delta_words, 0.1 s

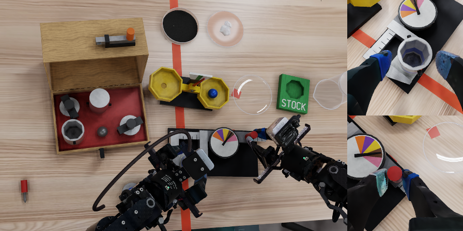R 343 825 138, -49 70 51, 72 0 70, 16. L 207 810 78, 63 63 46, 60 -1 -80, 55. Camera 873, 20 96 21, 98 -20 0

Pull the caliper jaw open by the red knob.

R left 3 up 1 away 1 tipaway 0 close 16 L left 1 away 1 tipaway 0 open 1
